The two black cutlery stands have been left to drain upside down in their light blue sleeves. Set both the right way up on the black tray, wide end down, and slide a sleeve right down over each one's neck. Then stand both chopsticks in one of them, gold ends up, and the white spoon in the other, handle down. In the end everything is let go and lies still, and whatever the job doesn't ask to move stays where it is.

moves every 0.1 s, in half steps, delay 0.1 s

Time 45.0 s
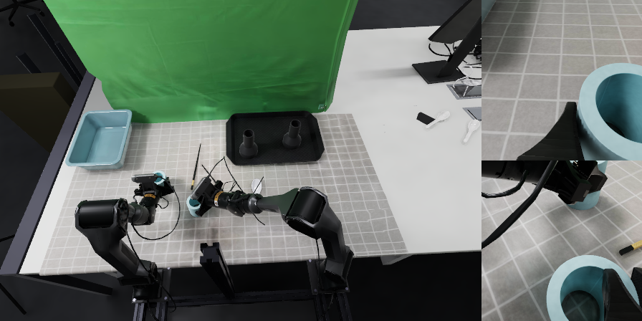C557 R451720353428557540550503586014 L415729373490547588600507507063

R521538497493502489486
R520516494493502489490 L500474500
R522492495493502489490 L500448500
R527460503493502489490 L510416506500502500490
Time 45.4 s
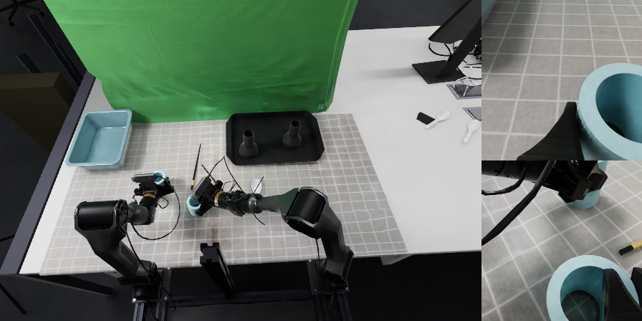C557 R451720353429558540550502586014 L415728373490547588600507507063

R530430509494506491490 L520398513500506500490
R534424528497510498490 L541418521498512499490
R534418547501514506490 L560444528497518501490
R530412561506518513490 L574462532497522501490
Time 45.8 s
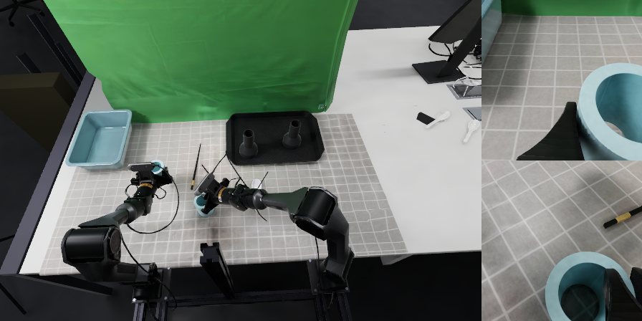C557 R460720354439569538553501585012 L418714377494546588600507504063

R512412552508514517489 L556474523498516499490
R511408554511514521489 L557476522500516500490
R517404560511518524489 L566480522497518501490
R525402570513520525490 L580480526497522501490
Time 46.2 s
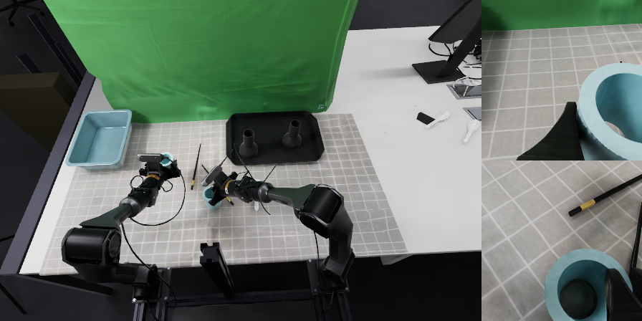C557 R469720362446573541561500580011 L430708382504546589599507492063

R513404558513516525490 L561488519497518501490
R516404554516516524490 L563488516497516501490
R522404559516518524490 L571486514497518501490
R533400565516520524490 L585480515498520499490
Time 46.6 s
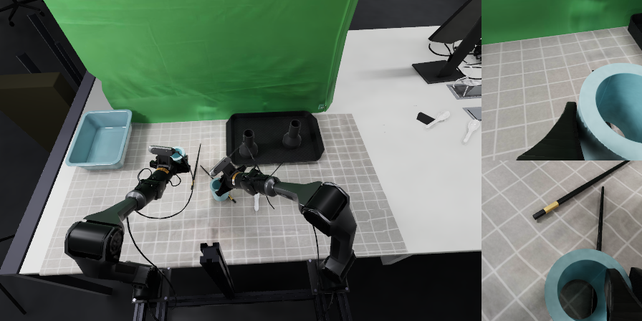C557 R476717370449573546567500574011 L441705385513546588598508481063

R521406553517516522490 L564486511498516499490
R525406551515516521490 L564486507498516499490
R530406554515518521490 L572484505498516499490
R540404560517522522490 L587480505497520501490
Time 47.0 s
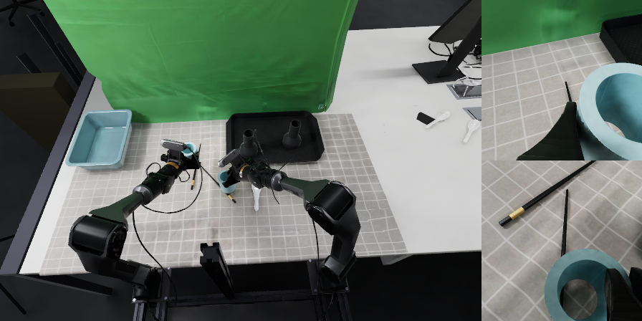C557 R485715377454573550574500568011 L452702387522546586596508472063

R526406549518518521490 L566484503497516501490
R529406549518518521490 L565486498498514499490
R536406548518518521490 L573484496498516499490
R546404555520520522490 L586482495497520501490
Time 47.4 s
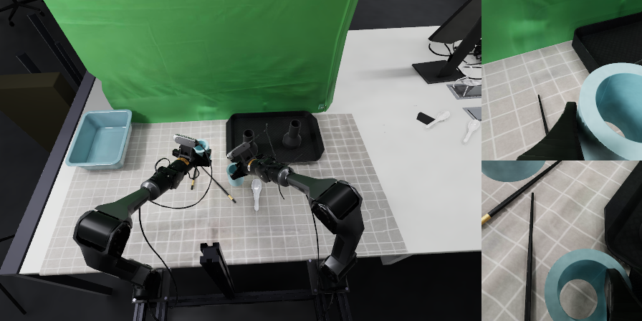C557 R494713383459573555580500560011 L464699388530546584592508463063

R531408545521516520490 L564484495497514501490
R534408544519516519490 L565484491498514499490
R541406544520518517490 L572484486498516499490
R554404550520522517490 L586480483498520499490
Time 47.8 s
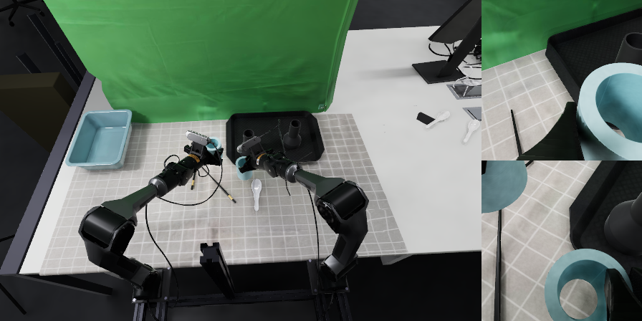C557 R502712388463573558584500554011 L474697387536546581589508456063

R535408543522518518490 L563484485497514501490
R538408540522518518490 L553486486497512501490
R547406541523518516490 L553488483497512501490
R561404545523522516490 L561486481497514501490
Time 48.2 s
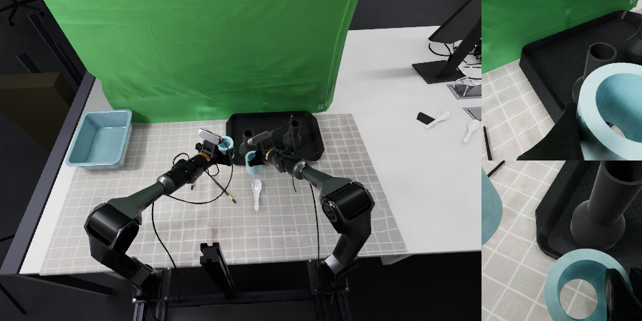C557 R513710392469573561589500545011 L485694385543546578585508448063

R566404541523522516490 L553486483498512499490
R567404540524524515490 L540488485498510499490
R568404538522524514490 L533492485498508499490
R570404534523524512490 L522496488497506501490
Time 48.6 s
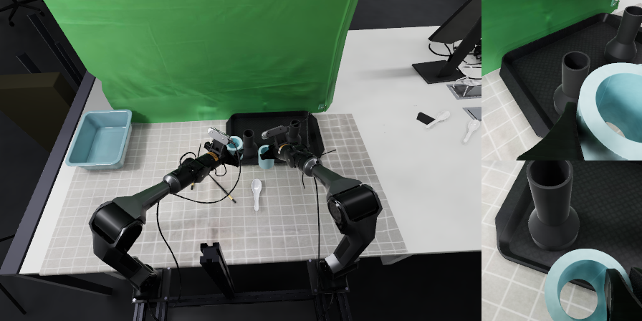C557 R528707396478573565595500532011 L493692383548546575582508443063

R574404532525524513490 L512496491
R573402531526524511490 L506498494
R573404527526524511490 L505498496
R572406524526524511490 L505498496
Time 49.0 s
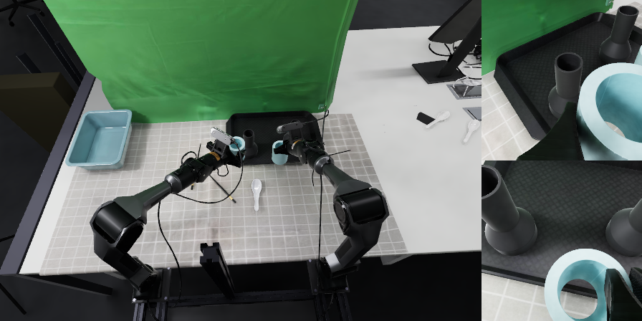C557 R541704398485573567598500522011 L494692382549546574581509442063

R567408521527522510490 L505498496
R544412520525516509490 L503498495
R533414518525512509490 L502498497
R529414518525512509490
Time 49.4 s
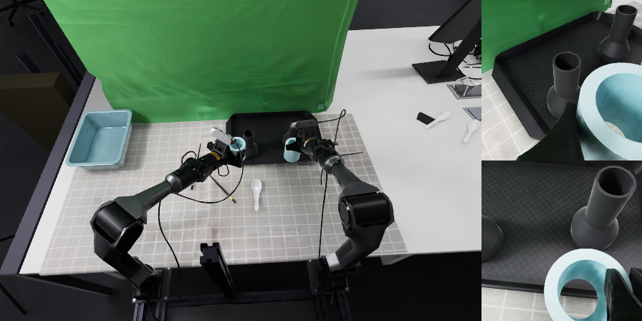C557 R553703399493573568599500511011 L495692382549547573581508441063

R529410518528512508490
R522412518528510508490
R517414518528508508490
R507418519526506507490
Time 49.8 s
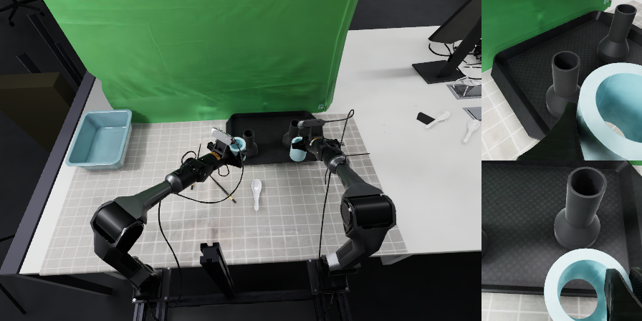C557 R559701399496572569600500505011 L495692382549547573581508441063

R506418518526506507490
R506418518526506507490
R507416519526506507490
R510416518526506507490
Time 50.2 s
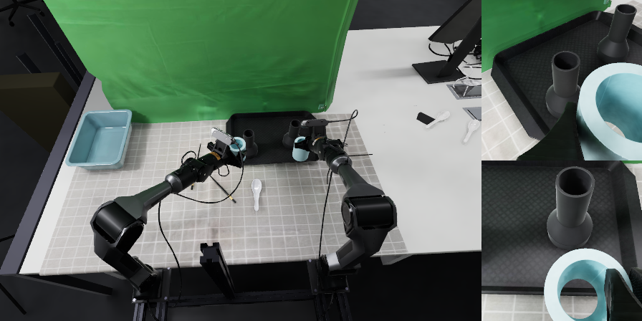C557 R561701398498573569600500504011 L495692382549547573581508441063

R507416519527506505490
R502416520529504506490
R495416520529504506490
R493418522527502505490
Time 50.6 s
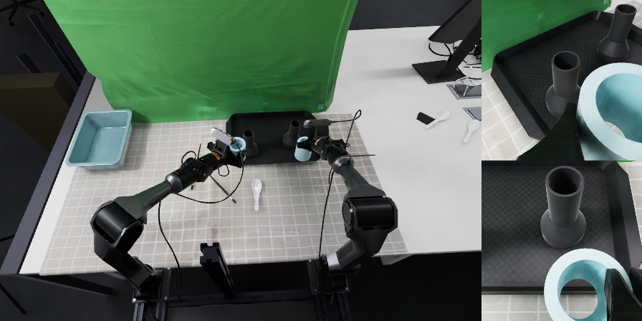C557 R563701398499573568600500502011 L495692382549547573581508441063

R492418521527502505490
R492418521527502505490
R492428521525502506490
R494450517518500504490
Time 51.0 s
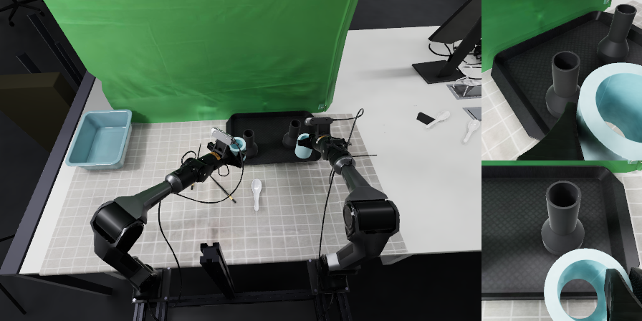C557 R563694399499568574600501501011 L495692382549547573581508441063

R494474510511500502490
R495490504
hold
hold
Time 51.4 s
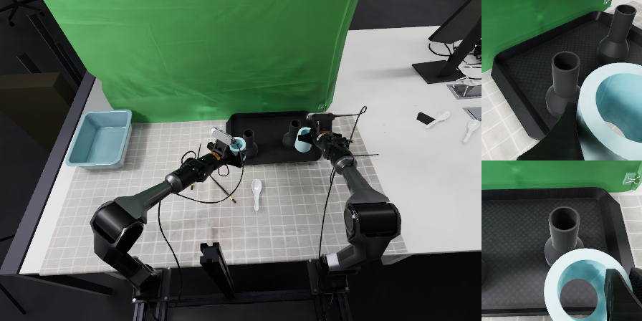C557 R563691401498564577600503500011 L495692382549547573581508441063

hold
hold
R503516480 L504500519506498494490
R504534460497500501490 L507500538511496490490
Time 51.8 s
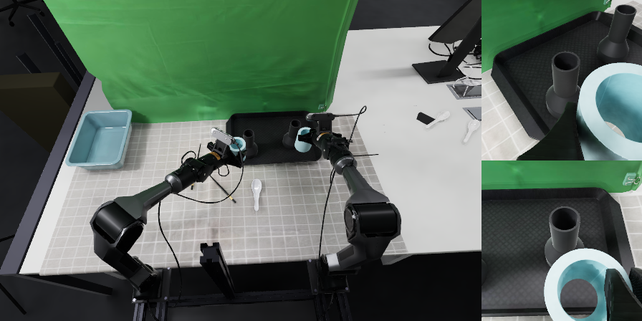C557 R563691400498564577600502500011 L495692382549547573581508441063

R505552442493500500490 L510500551515494488490
R505562432491500499490 L510506556516494489490
R505552442493500500490 L506508546514496492490
R504554444493500500490 L505506545514496492490
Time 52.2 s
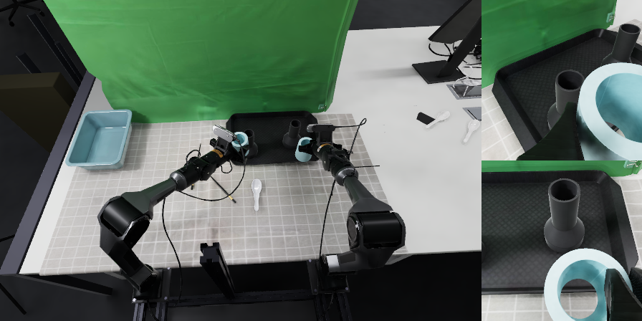C557 R563697392498566575600502501011 L498691388550539578582507444063

R505558442493500500490 L506506546515496491490
R506554449 L505506541512496491490
R508560458 L504508543514496490490
R508564465496502500490 L505508548516496489490
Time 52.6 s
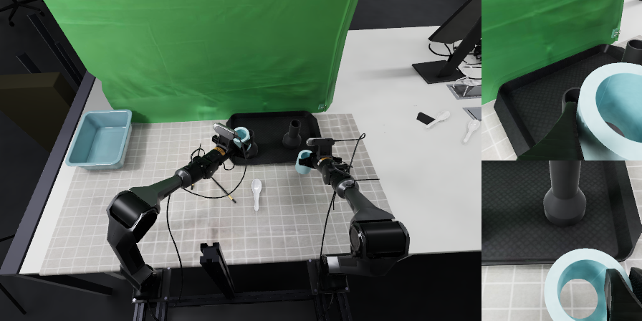C557 R563706382498568574600502501011 L500691395550529581584507446063

R505570473 L506508551519496488490
R504572482 L506510551520498487490
R503564488 L506514544516498489490
R504554490 L506516539511500493490
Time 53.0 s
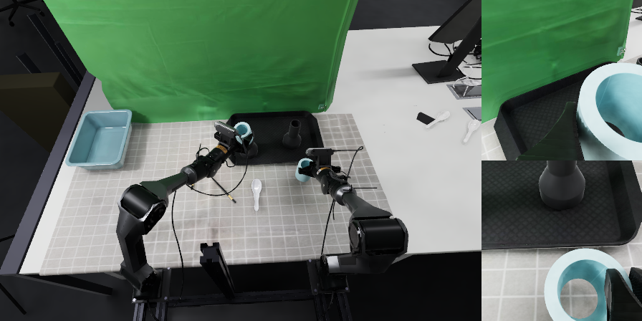C557 R564714380499567574600502500011 L501692403550518584585506448063

R503546492 L507520530507500497490
R501544491 L506520525
R501536491 L504516517
R501528491494500501490 L500512512
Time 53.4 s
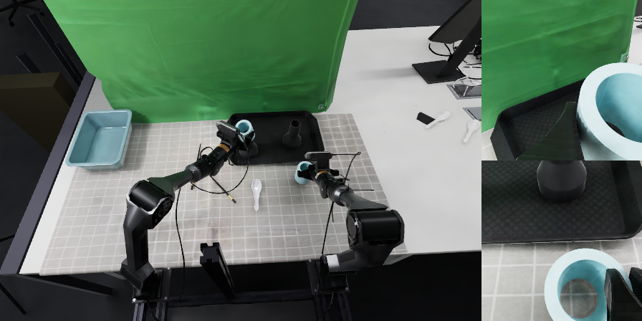C557 R564718380499567575600502500011 L503694407551515585585506448063

R504522490493500500490 L497508508
R502520489493500500490 L496508507
R502522489493502500490 L497510505
R505522489493502500490 L497510505
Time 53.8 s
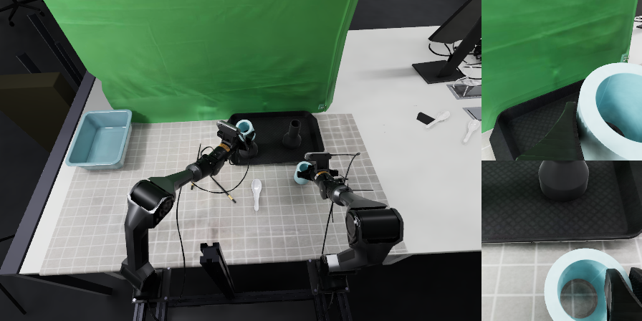C557 R564718380498566575600502501011 L503694407551515585585506448063

R504518490494502499522 L497508505
R501512494496500500522 L496504502
R500506496498500499516
R499506497
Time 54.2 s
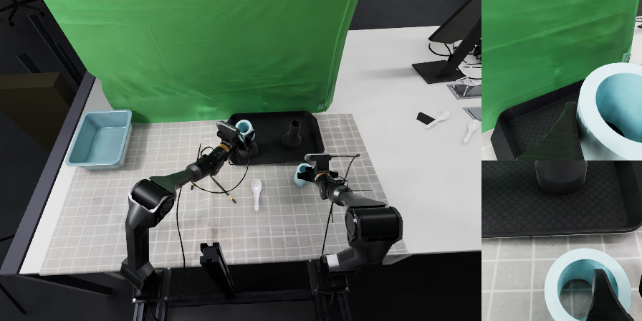C557 R564720379499568573600502500030 L503695408551515585585506448063

R499504497
hold
hold
R500482496
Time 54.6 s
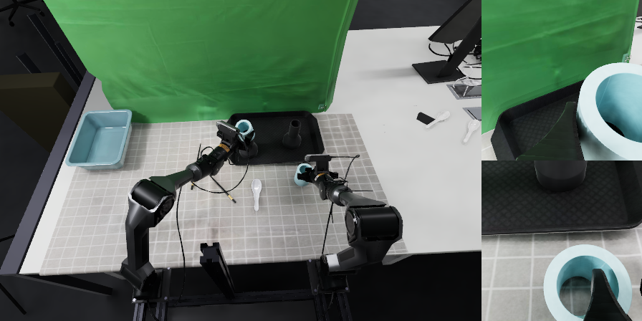C557 R564721378499569573600502500031 L503695408551515585585506448063

R500466493
R498454487
R498448485
R490460468503496499508
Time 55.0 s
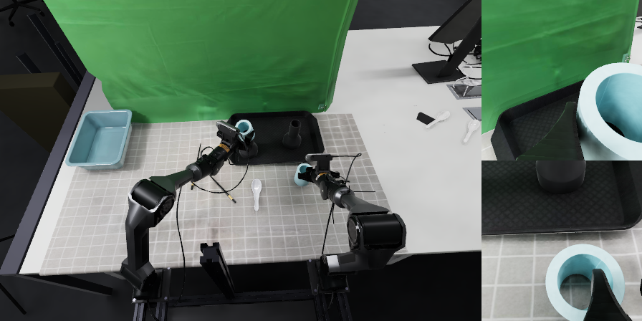C557 R564717377499569573600502500031 L503695408551515585585506448063

R484476454504492500508
R484490457504494500500
R485498460503494502535
R488494467504494500535
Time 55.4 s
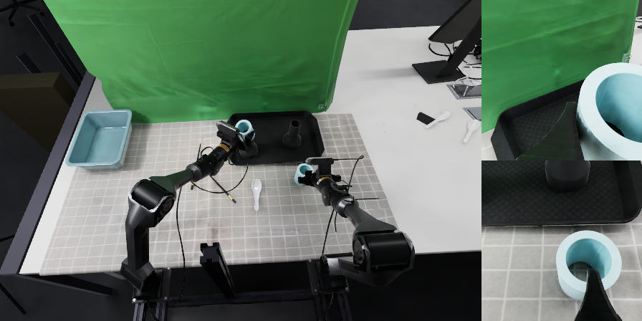C557 R562714370497568574600502503053 L503695408551515585585506448063

R487492471506494501520
R489492476506494501500
R491492485506496501500
R492490486506496501519
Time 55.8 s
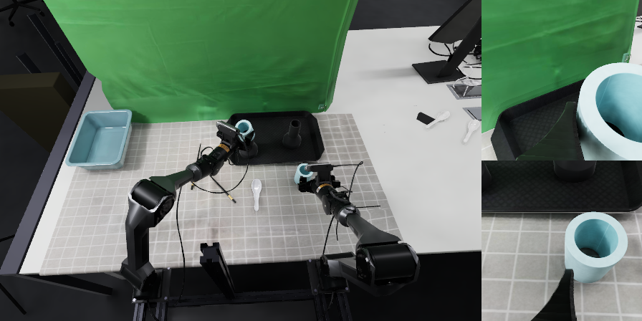C557 R561714365495567574600502505072 L503695408551515585585506448063

R492490486506496501519
R492490486504496500509
R492492486504496500500
R494492491
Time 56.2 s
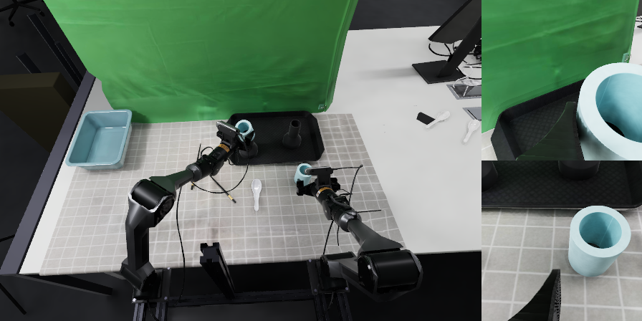C557 R560714363493566575600502507091 L503695408551515585585506448063

R496494495
R497492498
R497492501
R497492501
R497492501
R499492502
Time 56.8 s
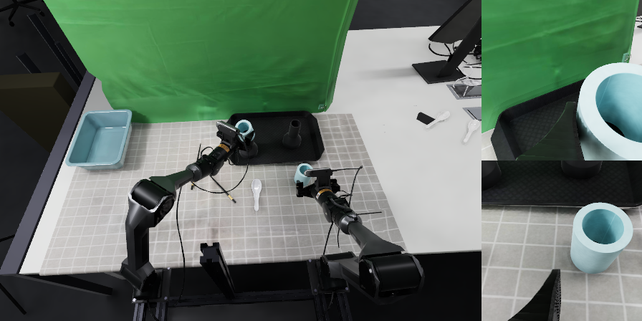C557 R559714362493565575600502508091 L503695408551515585585506448063

R499496502
hold
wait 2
R498510515 L504500505
R497522531 L506500509
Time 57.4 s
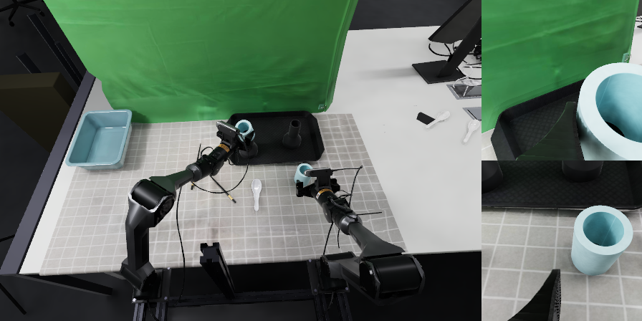C557 R559713362492564576600502508091 L503695408551515585585506448063

R494536548 L509500512
R494542560 L510502514
R494540562 L510504514
R495540561 L510506514496500502490
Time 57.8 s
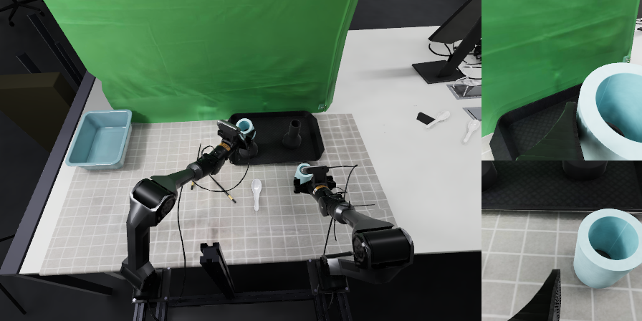C557 R558720370492565576600503508091 L504695409551514585585506448063

R495536553 L510506511492500505490
R495532546 L508508510489500507490
R497526536 L507508507489500507490
R498520529 L506508506489500507490
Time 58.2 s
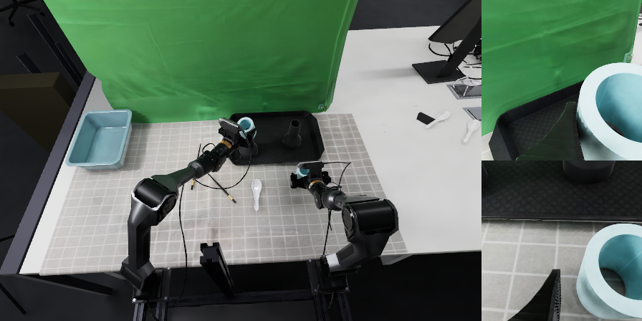C557 R557725377492565576600503508091 L504695411550518585585506448063

R500514519 L506508506489500507490
R500508512 L507508507488500509490
R500504507 L507508507488500509490
R501504506 L506510506488500509490
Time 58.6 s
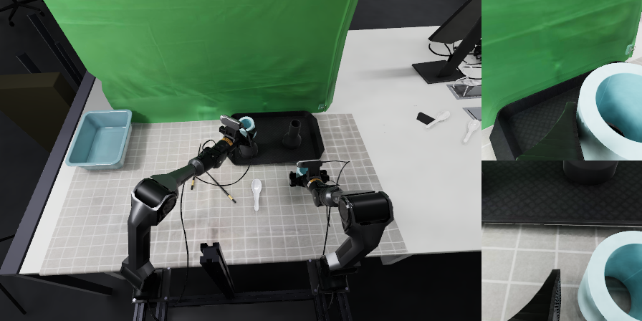C557 R557727379492564576600503508091 L505695411549525584585506448063

R501504506 L506512506488500509490
R502504504 L507512504485500509490
R501502503501500498460 L508514505485500509490
R501500503501500498460 L507514504485502509490
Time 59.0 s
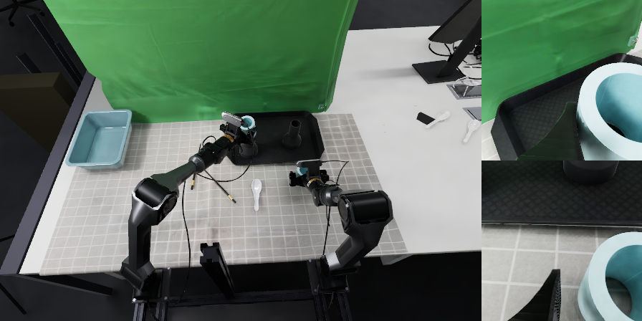C557 R557728380492564576600502508077 L505696412548532582585506448063

R502500501500500500460 L510512504485502509490
R500500500500500500460 L511512502485502509490
R498500499500500500460 L511516502486504510490
R498500499500500500460 L512520500485504509490
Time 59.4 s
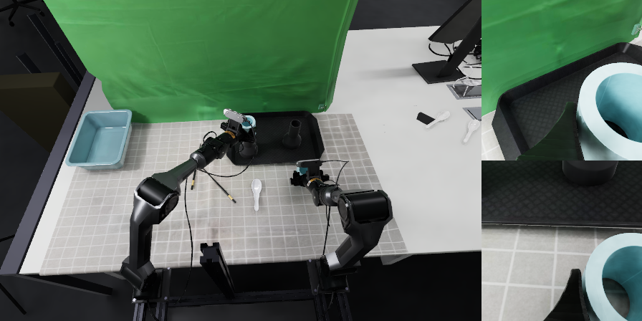C557 R557727380493564576600502508063 L505697413546540579585507448063

L510528499486502508490
L508534498489500507490
L507526500492500505490
L508516498495502504490
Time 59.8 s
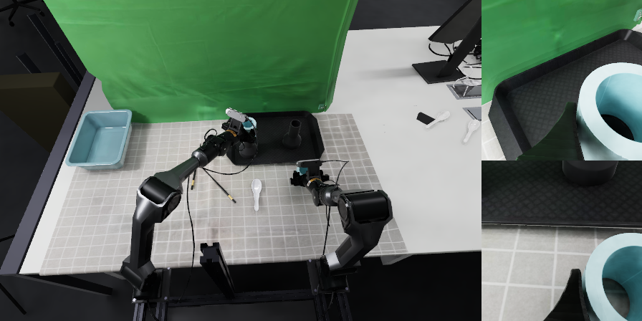C557 R557728380493564576600502508063 L506700413545545577585507447063

R500478500 L508508498
R500456500 L508502498
R502430504 L507502497
R505414508 L507502497
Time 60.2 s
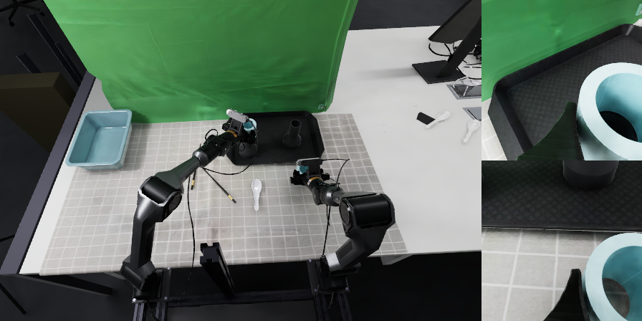C557 R557722380492564576600502508063 L506702413544547576584507447063

R506428506 L507504497
R511434521500504500490 L507502497
R517434534500508500490 L504502498
R517434541500508500490 L504500498
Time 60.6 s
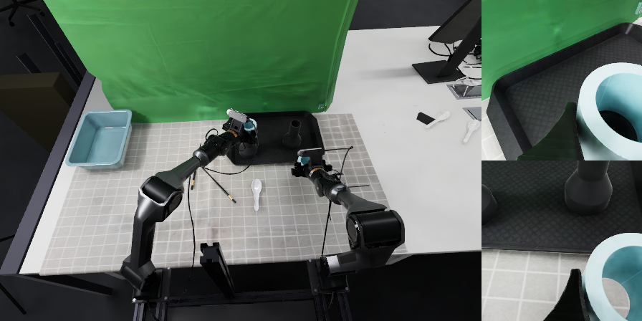C557 R557711384492564577600502508063 L506702413544547576584507446063

R519432545500508500490
R523436547500508500490
R523442547497508501490
R519466530496506500490
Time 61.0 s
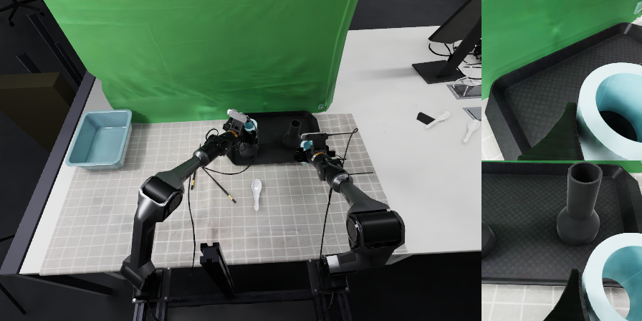C557 R558701392495563578600502505063 L506702413545547576584507446063

R517476522496506500490
R514478518
R516476519
R516476517
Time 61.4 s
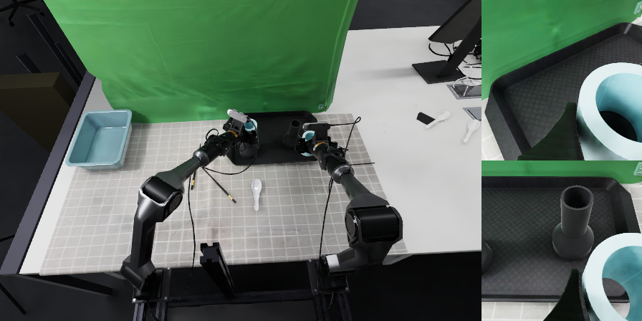C557 R560695397496563577600502503063 L506702413545547576584507446063

R515482514
R512488507
R510490506497504501490
R510490506
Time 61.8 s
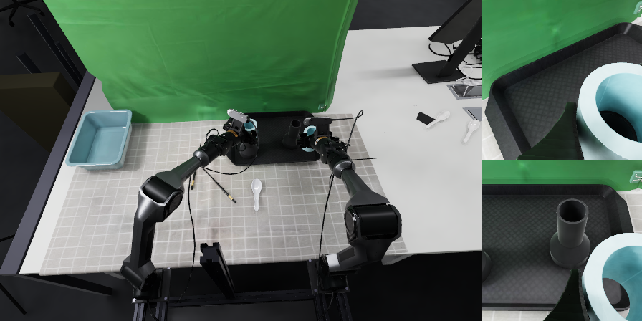C557 R561693399496563577600502503063 L506702413545547576584507446063

R512486507
R512486507
R513488506
R511494502
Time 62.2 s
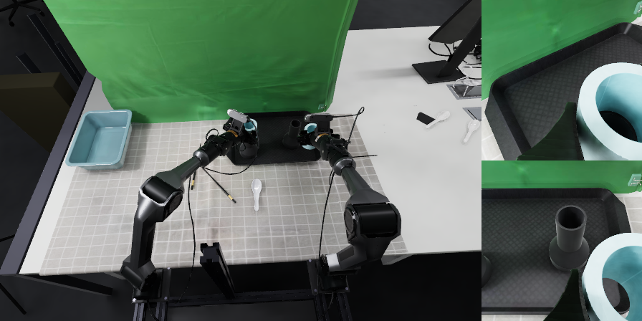C557 R561691401497564577600502502063 L506702413545547576584507446063

R509498501
R507500500
R507498500
R508498498
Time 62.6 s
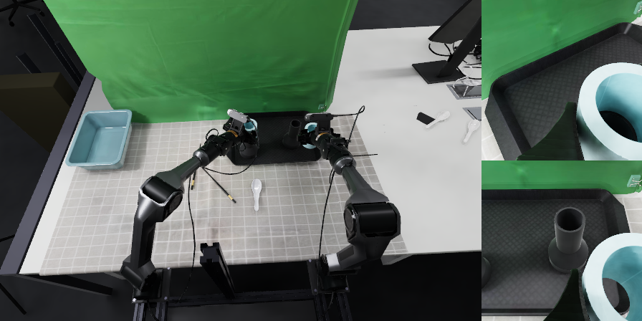C557 R561691401497564577600502502063 L506702413545547576584507446063

R507498500
R504498500
hold
hold
